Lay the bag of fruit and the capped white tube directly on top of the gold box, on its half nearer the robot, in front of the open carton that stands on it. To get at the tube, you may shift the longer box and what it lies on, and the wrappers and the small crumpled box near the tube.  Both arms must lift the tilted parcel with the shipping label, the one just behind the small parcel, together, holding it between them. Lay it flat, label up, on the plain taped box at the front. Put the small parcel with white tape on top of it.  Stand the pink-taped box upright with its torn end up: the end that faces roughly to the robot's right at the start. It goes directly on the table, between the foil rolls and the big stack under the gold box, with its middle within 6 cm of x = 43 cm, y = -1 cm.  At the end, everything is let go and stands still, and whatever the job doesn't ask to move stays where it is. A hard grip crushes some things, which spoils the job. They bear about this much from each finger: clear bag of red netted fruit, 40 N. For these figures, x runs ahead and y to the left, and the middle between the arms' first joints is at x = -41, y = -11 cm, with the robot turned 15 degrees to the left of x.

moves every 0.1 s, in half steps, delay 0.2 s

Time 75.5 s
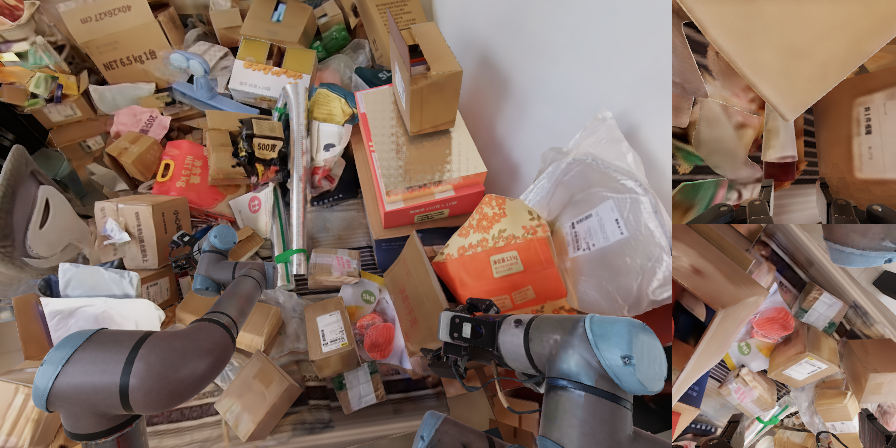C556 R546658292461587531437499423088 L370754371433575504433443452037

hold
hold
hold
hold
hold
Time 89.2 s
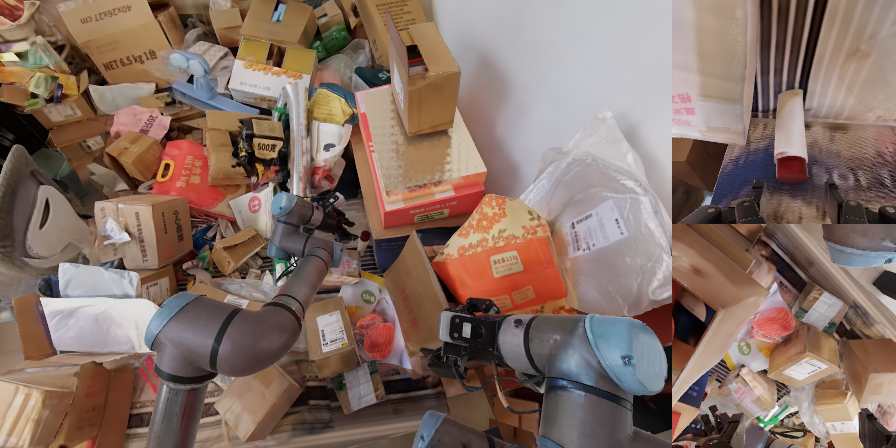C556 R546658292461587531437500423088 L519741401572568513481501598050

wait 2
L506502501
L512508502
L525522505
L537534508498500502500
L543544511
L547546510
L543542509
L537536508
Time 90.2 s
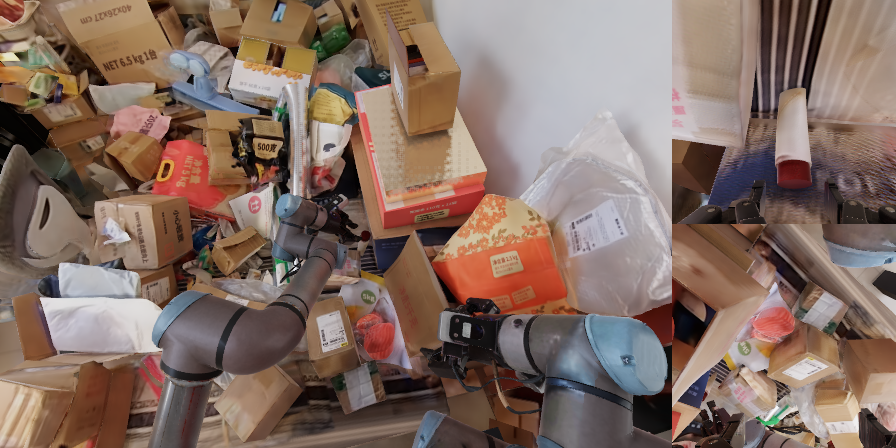C556 R546658292461587531437500423088 L523745402572569512481502598050

L527528506
L519520506
L513514505500500500470
L507508504500500500470
L505506503500500500470
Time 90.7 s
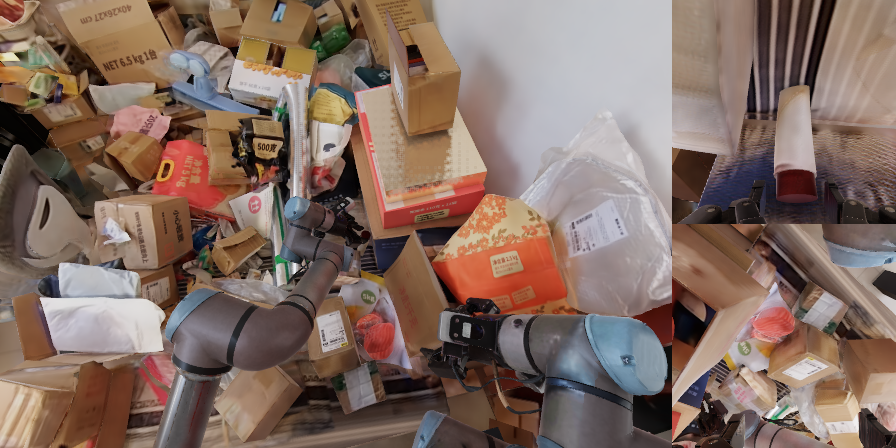C556 R546658292461587531437500423088 L528750403571569512481503598050

L504504503
L502502502500500500484
L502502500500500500485
L500502500500500500485
hold
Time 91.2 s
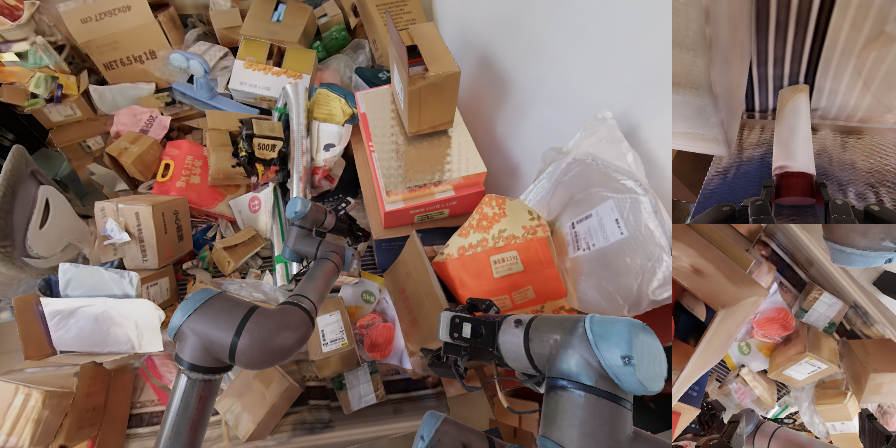C556 R546658292461587531437500423088 L529750403572569512481503598035

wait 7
L496500499
L492496498
L484486497
L476476497
L458450493504504503490
L446424493507508504490
L431388490515516505490
L419364485521520508490
L412336482528528512490
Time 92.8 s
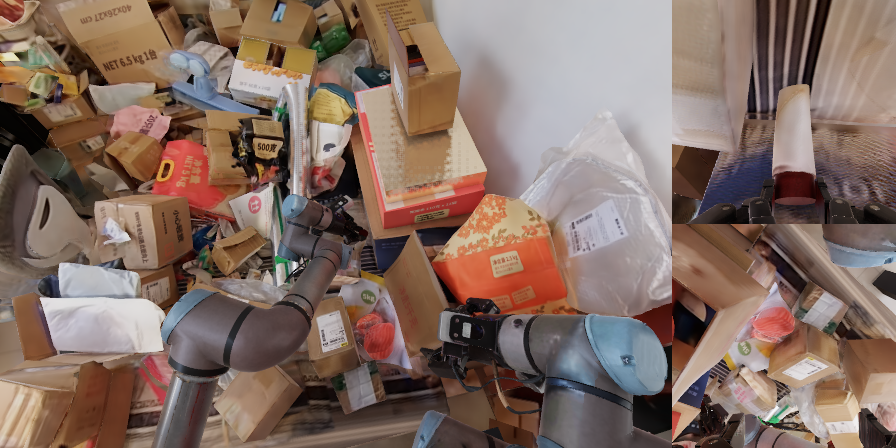C556 R546658292461587531437500423088 L524745402571570511483501599035

L409318477536536516490
L414308472543544521490
L419304469550552525490
L432306465557560528490
L442310463563566532490
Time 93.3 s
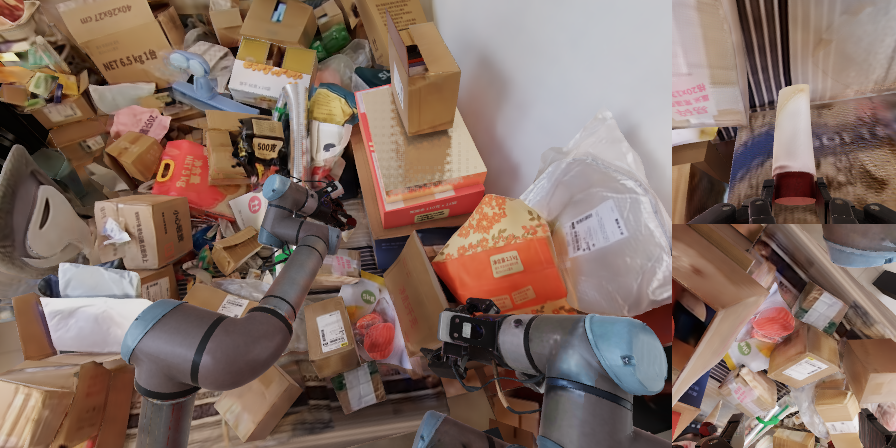C556 R546658292461587531437500423088 L512720399567573511502484599035

L453312462568572535490
L462316459572576536490
L472322459574578536490
L480328459576580536490
L491342465578580539490
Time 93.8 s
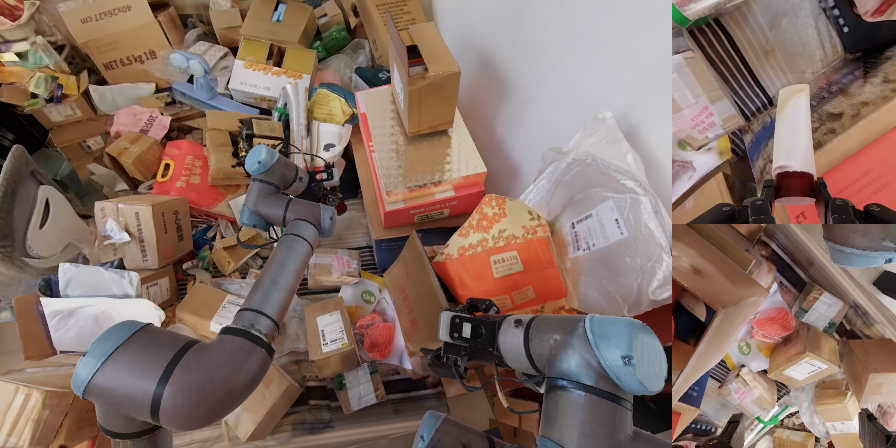C556 R546658292461587531437500423088 L504693394559580514540456580035

L502352470578580539490
L515368477578580539490
L526380481578582539490
L537392487578582539490
L545398491578582539490
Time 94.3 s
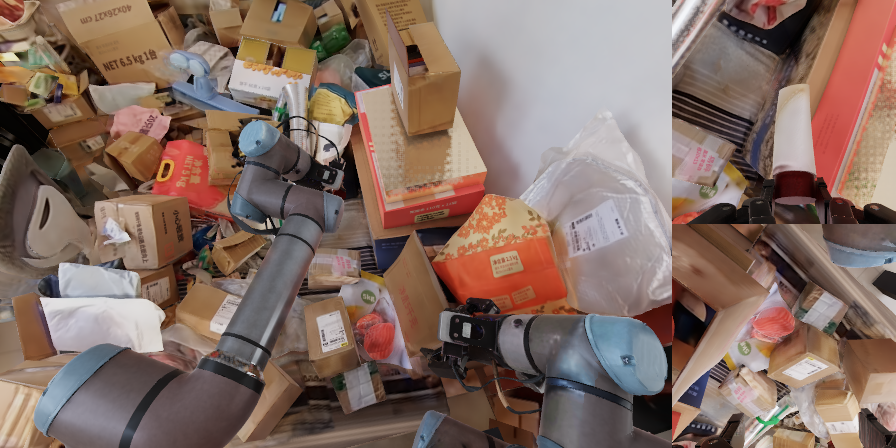C556 R546658292461587531437500423088 L504671390551583524575444534035

L559412500576578536490
L572422507572576536490
L596444522569572533490
L617462535565568532490
L631490546557558528490
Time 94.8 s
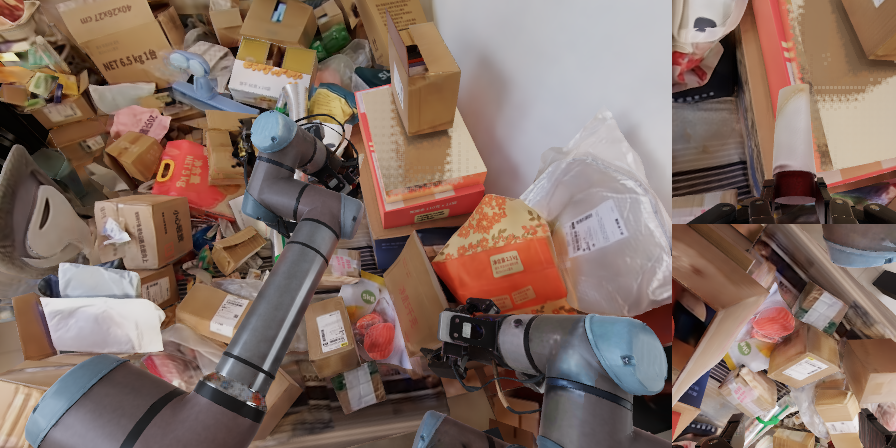C556 R546658292461587531437500423088 L513659390547580536588457479035

L640518554548550524490
L626536551539538518490
L613548546530530514490
L583554534520520510490
L559554522513514507490
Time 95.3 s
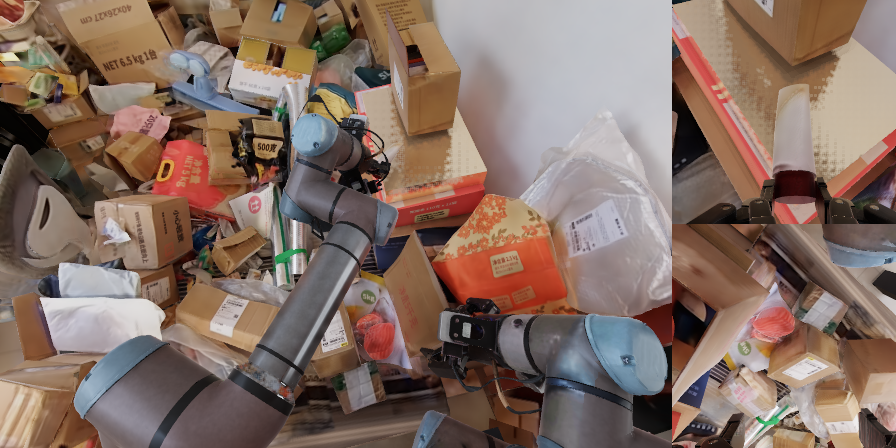C556 R546658292461587531437500423088 L532660397548576543582478447035

L536546514507508504490
L521536506504504501490
L512528502
L506520501
L502512500
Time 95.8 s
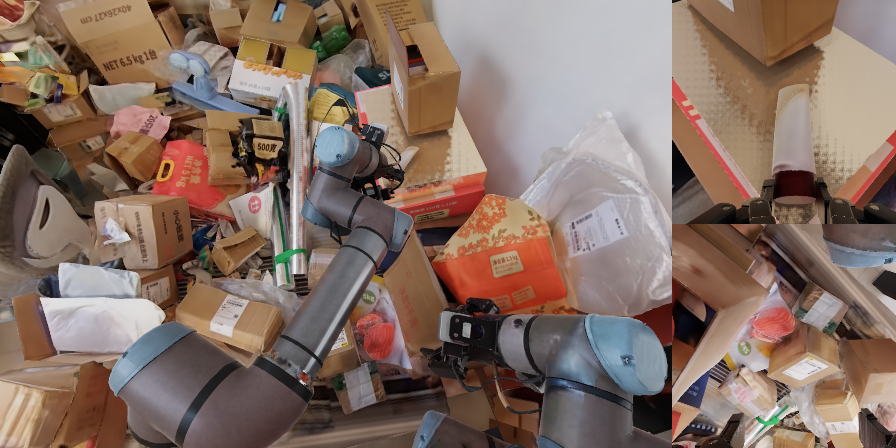C556 R546658292461587531437500423088 L540667400549575545579483442035

L500508500
hold
hold
hold
hold
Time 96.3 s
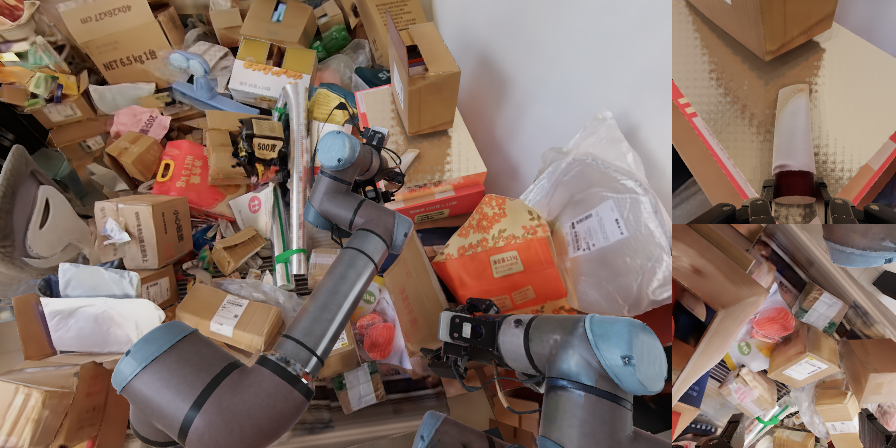C556 R546658292461587531437500423088 L540668400549575545579483442035

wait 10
L502498502
L503502505
L505504505
L507508508
L505510505500500502517
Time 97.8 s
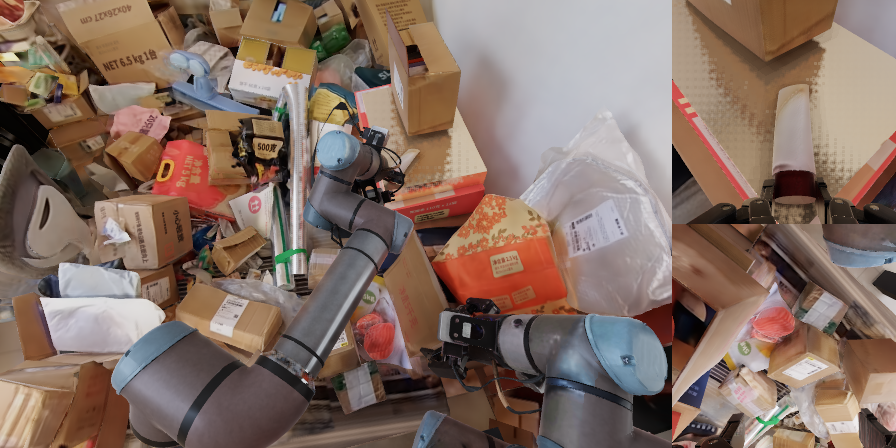C556 R546658292461587531437500423088 L540668400549575545579483441035

L505512505500500502517
L504510503500500502517
L504510501500500500517
L502510500498500500510
L502510500
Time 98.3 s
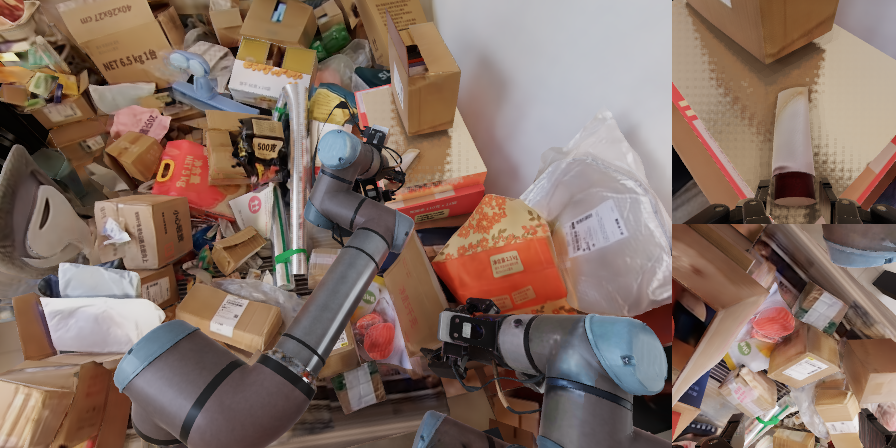C556 R546658292461587531437500423088 L540668401549575545579484442052

L502510500
L502508500
L500506500
hold
hold
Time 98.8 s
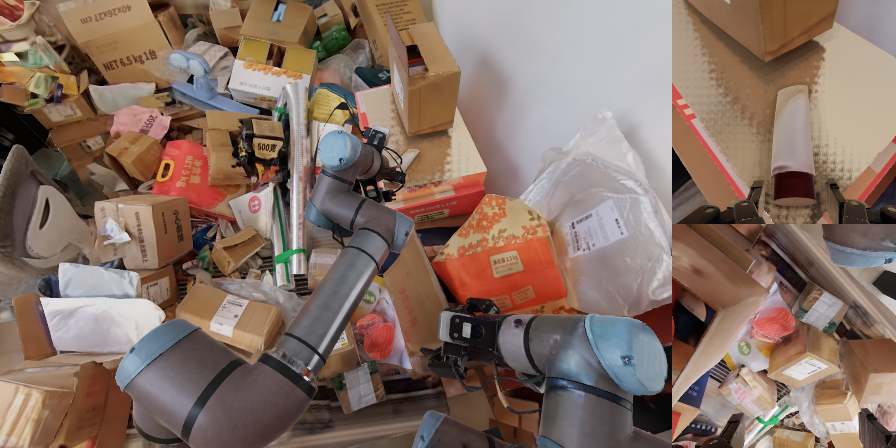C556 R546658292461587531437500423088 L541669401549575545579483442052

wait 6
L498494498
L495490495
L486480487500498500500
L475470481498496498500
L452458465491486492500
L433448451486476487500
L411448438476460477500
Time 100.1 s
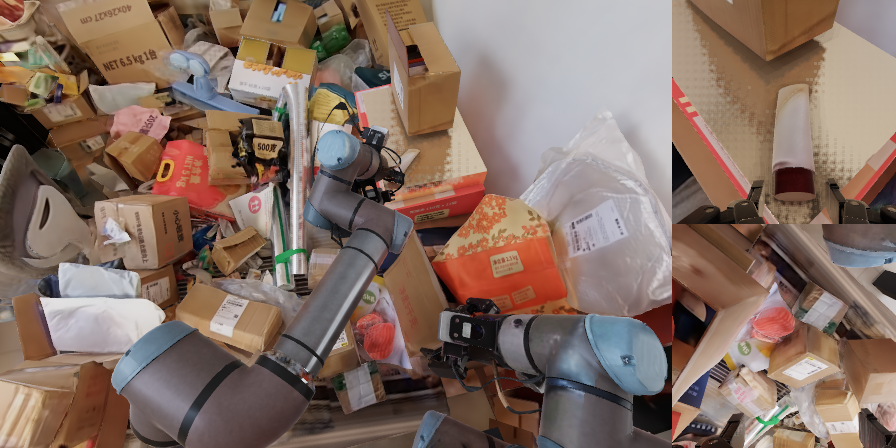C556 R546658292461587531437500423088 L539667399549575545580482443052

L396452429470446469500
L391468426461432461460
L389484424455422454460
L398506430451416451460
L409524436447412448490
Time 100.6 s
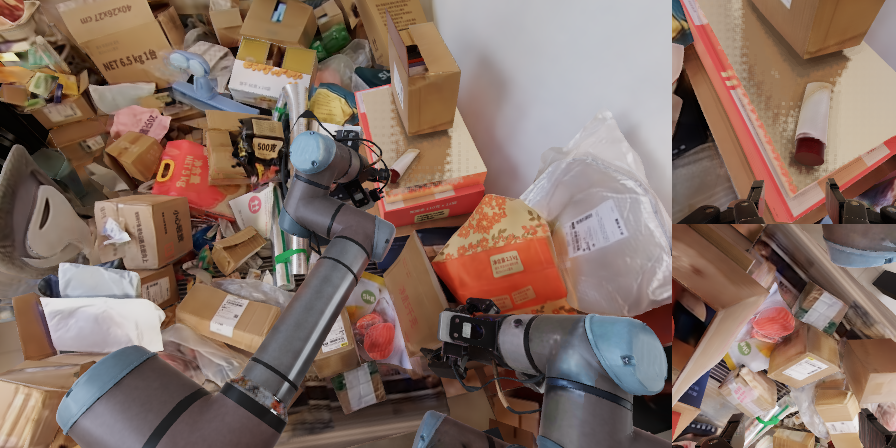C556 R546658292461587531437500423088 L525661390548575546588463469052

L419540440447410448463
L426548444448410446479
L434558445448408446488
L438566446448408446488
L446578446446408446500
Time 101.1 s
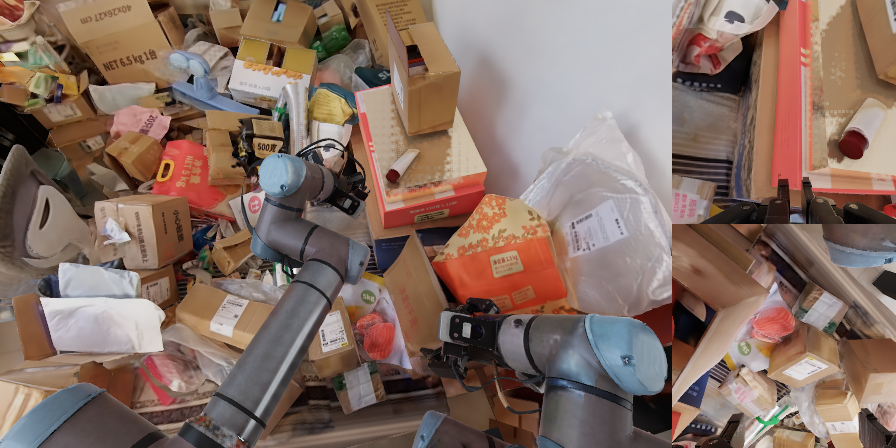C556 R546658292461587531437500423088 L512666380546575547576439522002

L453588443446408446500
L461600441446408448500
L466608440446408448500
L470614439446408448500
L474616437446408448500
